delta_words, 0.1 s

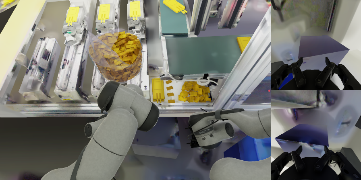R 233 1185 363, -41 89 19, -2 20 -98, 88. L -179 1187 408, 41 87 27, -3 -28 96, 88. Camera 1558, -7 85 52, 100 9 0

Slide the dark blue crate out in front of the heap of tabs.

R left 1 down 42 away 3 cw 1 L right 8 down 42 away 1 cw 1
